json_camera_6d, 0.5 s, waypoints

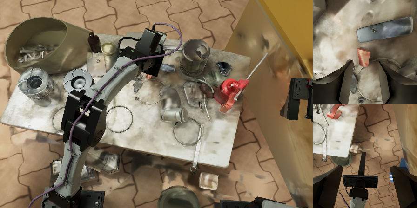R 385 21 623, -2 -9 100, 100 6 3, 87. L -24 -145 943, 20 -19 96, 93 36 -13, 43. Camera 888, 2 -36 -93
{"right": {"position": [0.385, 0.021, 0.623], "rotation": [0.060, -0.994, -0.089, 0.998, 0.058, 0.026], "gripper": 0.087}, "left": {"position": [-0.024, -0.145, 0.943], "rotation": [0.321, -0.915, -0.245, 0.925, 0.358, -0.125], "gripper": 0.043}}

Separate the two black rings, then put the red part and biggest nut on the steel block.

{"right": {"position": [0.385, 0.021, 0.623], "rotation": [0.060, -0.994, -0.089, 0.998, 0.058, 0.026], "gripper": 0.087}, "left": {"position": [-0.026, -0.130, 0.978], "rotation": [0.338, -0.918, -0.206, 0.922, 0.367, -0.124], "gripper": 0.043}}
